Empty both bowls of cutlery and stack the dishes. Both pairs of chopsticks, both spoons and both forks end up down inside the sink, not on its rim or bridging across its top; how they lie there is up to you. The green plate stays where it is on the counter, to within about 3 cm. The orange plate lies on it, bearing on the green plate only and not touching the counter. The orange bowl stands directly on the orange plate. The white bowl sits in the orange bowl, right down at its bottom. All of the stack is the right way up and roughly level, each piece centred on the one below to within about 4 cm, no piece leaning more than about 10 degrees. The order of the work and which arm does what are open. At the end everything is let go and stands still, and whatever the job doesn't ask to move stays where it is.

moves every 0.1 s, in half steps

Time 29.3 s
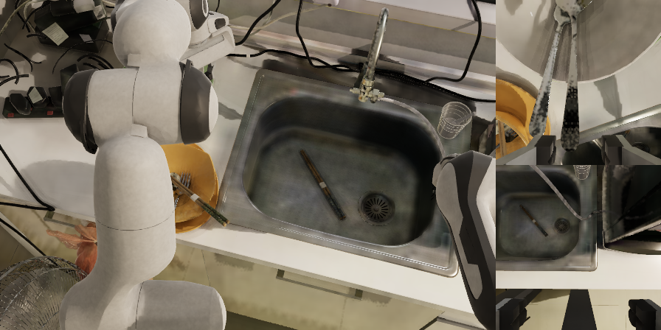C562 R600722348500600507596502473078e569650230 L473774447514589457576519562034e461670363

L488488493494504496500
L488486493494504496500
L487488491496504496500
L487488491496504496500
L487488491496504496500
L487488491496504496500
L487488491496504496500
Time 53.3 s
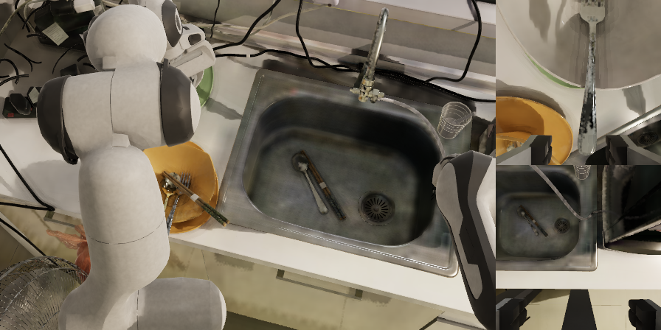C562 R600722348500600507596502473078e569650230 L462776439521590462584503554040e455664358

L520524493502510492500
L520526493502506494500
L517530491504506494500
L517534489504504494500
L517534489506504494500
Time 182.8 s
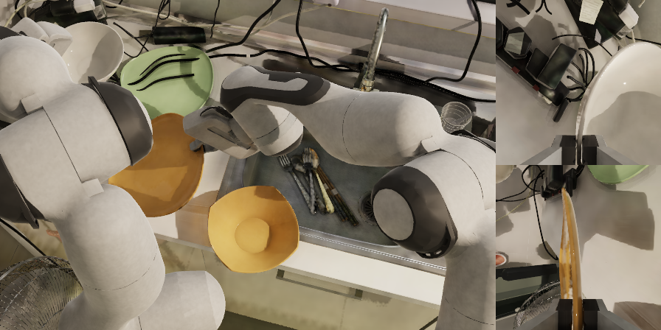C562 R471768399419557484556582511008e565669329 L397750435535586537563450560005e444649334

L497496486492504500495
L497496486492504500495
L497496486492504500495
L497496486492504500495
L497496484492504500495
L497496484492504500495
L499496486494504498495
L499496488494502498495
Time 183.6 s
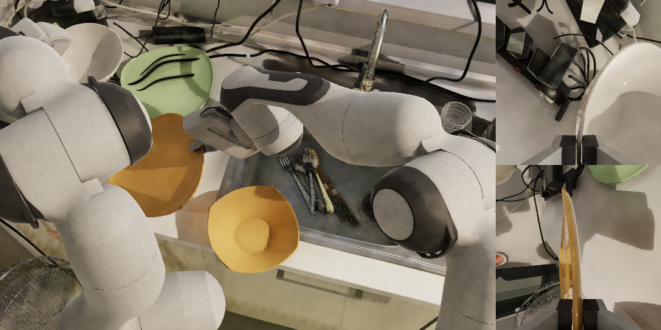C562 R471768399419557484556582511008e565669329 L396750435535587536563450559005e444649334

L501496490494502498495
L499496490494502500495
L499496490494502500495
L499496490494502500495
L499496490494502500495
L499496490494502500495
L502496492
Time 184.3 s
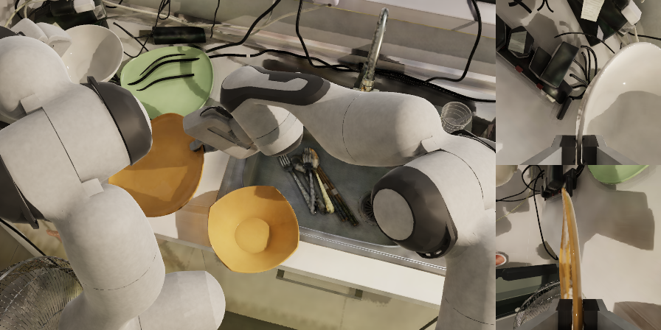C562 R471768399419557484556582511008e565669329 L396750434535587534564451559005e443649334

L502496494
L504496498
L504496498
L504496498
L504496498
L504496498
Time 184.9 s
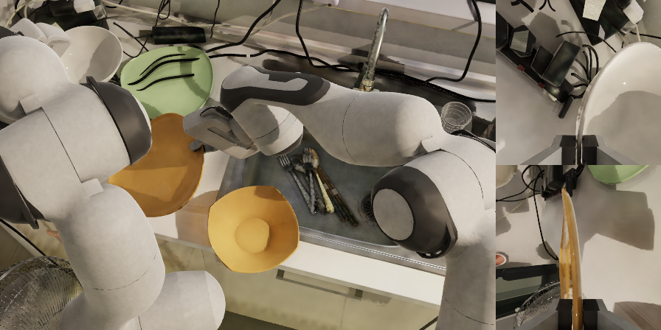C562 R471768399419557484556582511008e565669329 L396750433535588533564452560005e443649334

L504496500
L504496500
L504496500
L504498500
L504498498
L504498498
R494498530500514498493 L502498498
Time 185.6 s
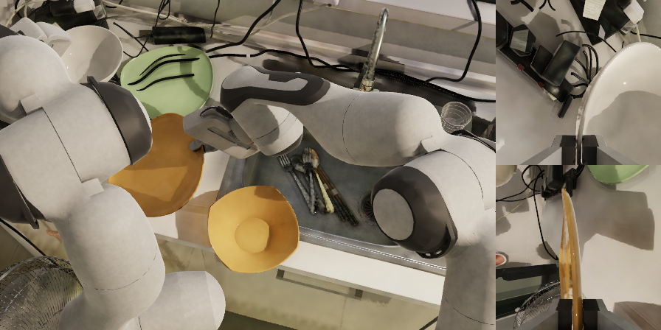C562 R471768399419557484556582511008e565670329 L396750434535588533564452560005e444649334

R488494561498528498493 L502498498
R486494569498532498493 L502498498
R479496585498538500493 L502498498
R476500594498542500493 L502498498
R477506586498538498493 L502498498
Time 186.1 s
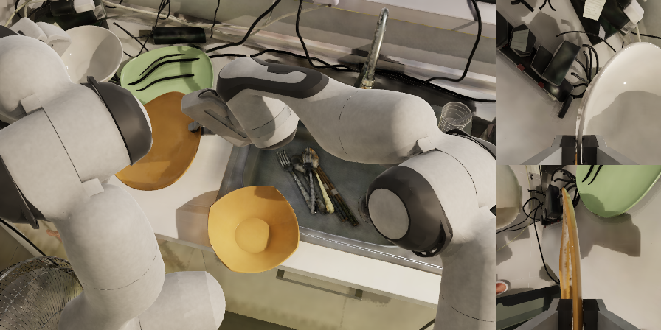C562 R469765411418558500558582501008e563672330 L396750433535588533564452560005e444649334

R475506590498540498493 L502498498
R474504596496544500493 L502498498
R477504586498538500493 L502498498
R475502592498540500493 L502498498
R476502600498544500493 L502498498
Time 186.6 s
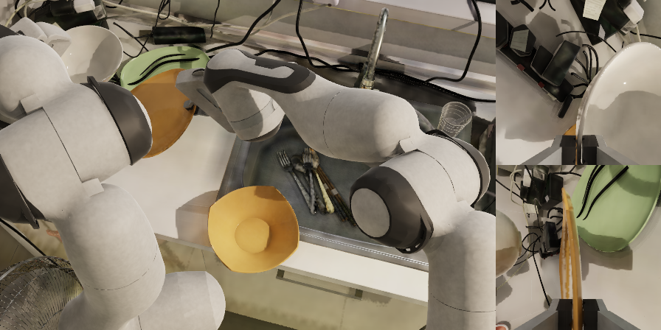C562 R467764425421558518557581488008e558677333 L396750434535588533564452560005e444649334

R479500589498540500493 L502498498
R476500594500542500493
R476502600500544500493
R479502589500540500493
R478504596500540500493
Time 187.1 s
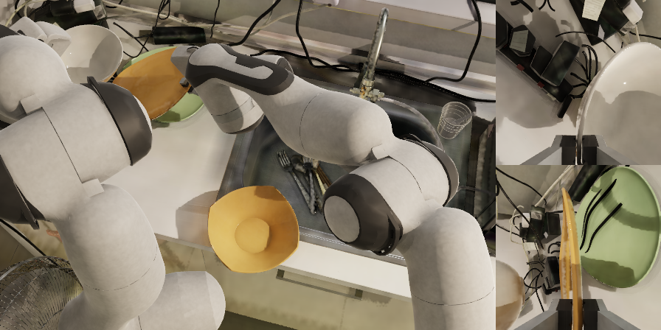C562 R464764440427559535553581473008e550686335 L396749434535588533564452560005e444649334

R478508597502540500493
R481508591502538498493
R482522575504530500493
R485534557506522500493
R491538545506518500493
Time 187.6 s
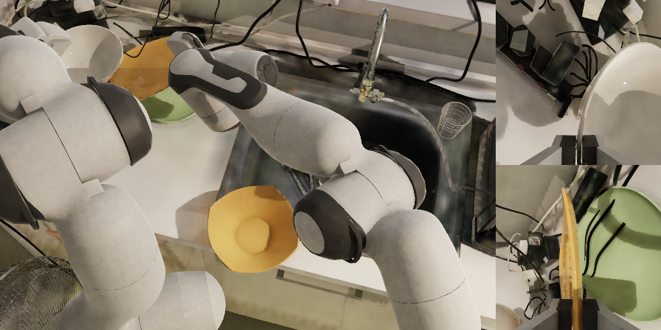C562 R461767451434560546547580464008e542696336 L396749433535588533564452560005e444649334

R496530536504514498493
R500524530504510498493
R499516522504508498493
R497514518506508500493
R499514516506506500493
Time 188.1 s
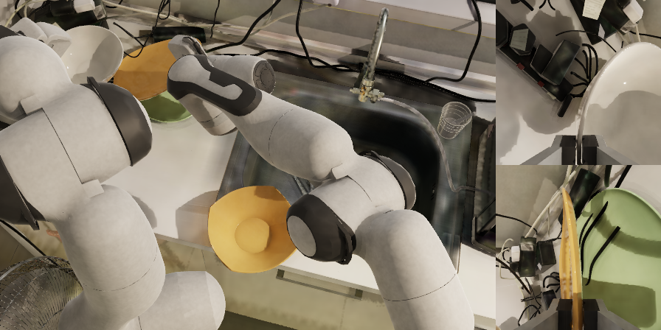C562 R461772453436560548547580462008e540703337 L396749433535588533564452560005e444649334

R499516514506506500493
R497516514506506500493
R499514514506506500493
R499508514506504500493
R499502514506504498493
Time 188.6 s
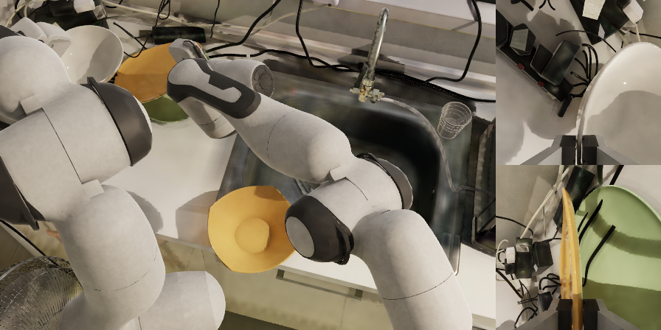C562 R461775453436560548546580461008e539705337 L396749433535588533564452560005e444649334

R499498514506504498493
R499496514506504498493
R499498512506504498493
R501498512506504498493
R501500512506504498493
R501500512506504498493
R501500512506504498493
R501498512506504498493
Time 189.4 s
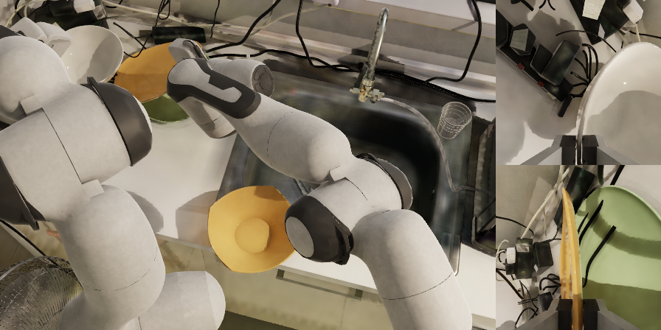C562 R461775453436560548546580462008e539705337 L396749433535588533564452560005e444649334

R501498512506504498493
R499500510
R498500508
R498500508
R498498508
R498498508
R498498508
R498500506
R498500506
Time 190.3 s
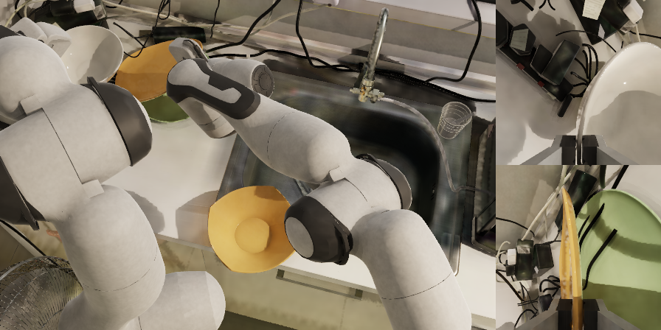C562 R461775454437560549546580463008e539706337 L396749433535588533564452560005e444649334

R496500506
R496500504
R498498506
R498498506
R500498504
R500500504
R500500504
R500500504
R500500504
R500500504
R506518502498502498508
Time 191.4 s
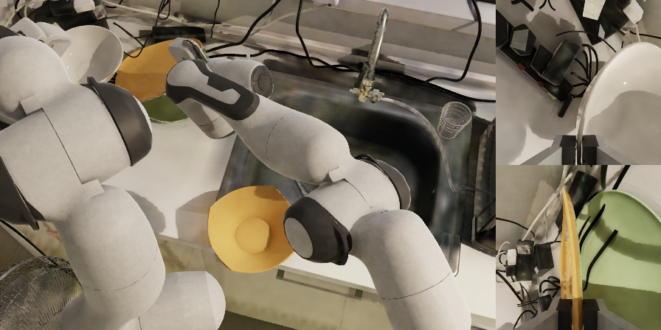C562 R461775454437560550547580463008e539706337 L396749433535588533564452560005e444649334

R512536497496502496500
R516550493494502492500
R520560493491502490500
R522562493489502489500
R519560491489502487500
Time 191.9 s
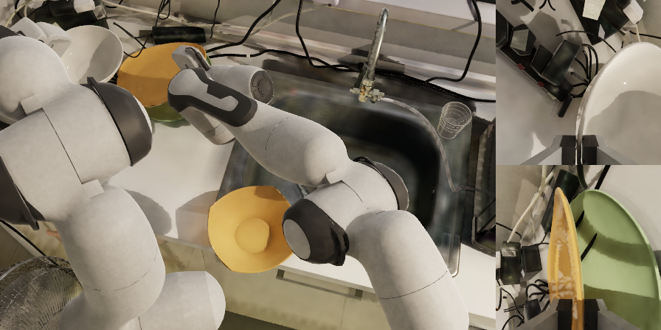C562 R463783454440563549549577460008e539709338 L396749433535588533564452560005e444649334

R513546491491500488500
R508540492491498490500
R508538492489498491500
R508542492487498491500
R508540492489498491500
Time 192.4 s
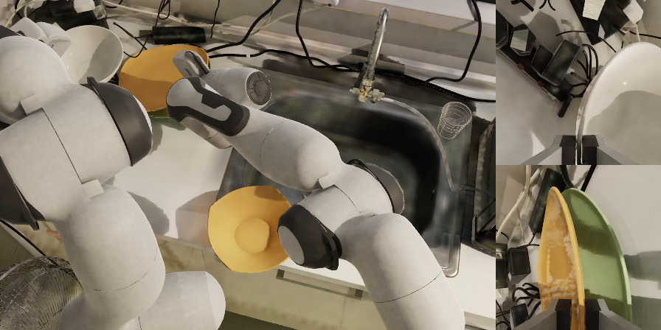C562 R464786453443567548552574458010e537711337 L396749433535588533564452560005e444649334

R508542492489498491508
R508542492489496491500
R510544491487496491500
R510546493487498491500
R508540494490498493521
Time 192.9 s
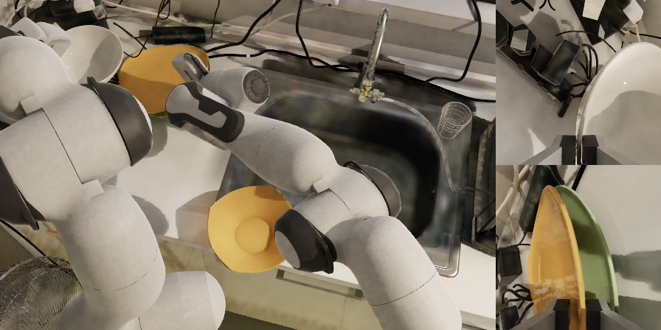C562 R464789453446571545555571456014e536712336 L396749433535588533564452560005e444649334

R508536494492498492521
R508526496494498494514
R506516498494498496500
R506506502
R506504502
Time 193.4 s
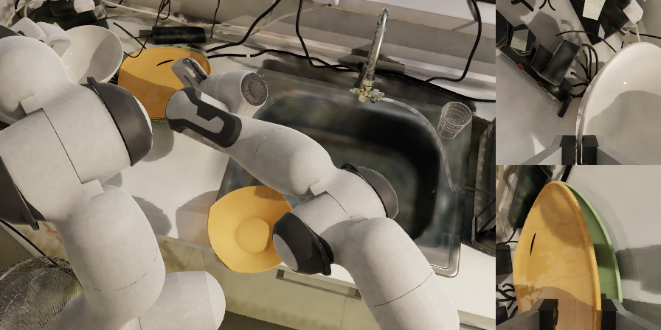C562 R464793452447572544557569455030e535714336 L396749433535588533564452560005e444649334

R508504502
R508506502
R508506502
R508506502
R508506500
R508506500
R508506500
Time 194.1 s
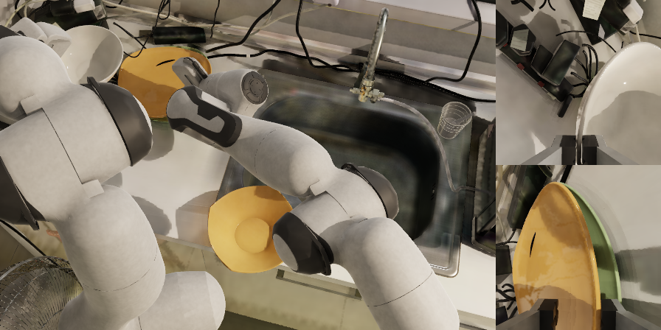C562 R464793452447573543557569455030e535714336 L396749433535588533564452560004e444649334

R506506500
R506506500
R506504500
R506504500
R506504500
R506504500
R506504500
R504504500
hold
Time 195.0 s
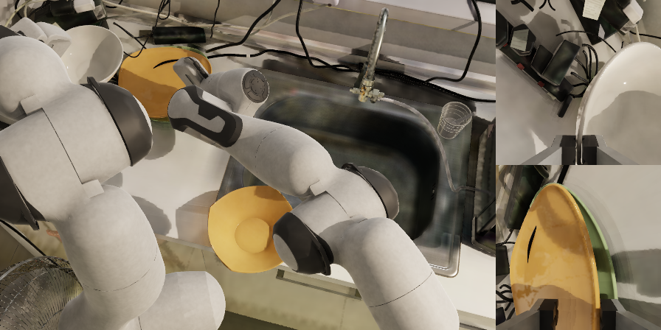C562 R465793452447573542557568454030e535714336 L396749433535588533564452560004e444649334

hold
hold
hold
R506504496493500490500
R513506489485500483500
R521504483487502485500
